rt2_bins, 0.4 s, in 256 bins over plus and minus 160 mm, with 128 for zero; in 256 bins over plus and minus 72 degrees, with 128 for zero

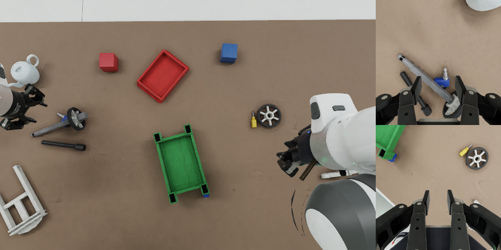R 460 -233 259, -5 11 -99, 75 -66 -11, 32. L 591 465 93, -1 -2 -100, 84 -55 1, 56. Camera 454 0 873, 12 0 -99, -1 -100 0

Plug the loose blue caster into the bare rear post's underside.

0 97 203 95 132 126 164 161 128 129 115 128 128 129 93
